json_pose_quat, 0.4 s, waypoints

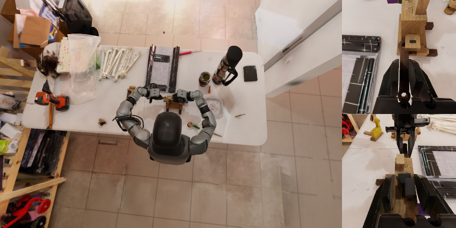R 306 12 117, -4 87 -48, 100 4 -1, 32. L 311 106 79, 6 -75 -66, -100 -6 -3, 14. Camera -8 -13 1044, 21 3 -98, 12 -99 -1
{"right": {"position": [0.306, 0.012, 0.117], "rotation": [0.372, -0.598, -0.619, -0.348], "gripper": 0.032}, "left": {"position": [0.311, 0.106, 0.079], "rotation": [0.273, 0.658, -0.630, 0.308], "gripper": 0.014}}

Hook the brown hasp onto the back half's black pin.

{"right": {"position": [0.313, 0.012, 0.116], "rotation": [0.359, -0.605, -0.616, -0.354], "gripper": 0.017}, "left": {"position": [0.297, 0.103, 0.078], "rotation": [0.288, 0.649, -0.638, 0.297], "gripper": 0.000}}
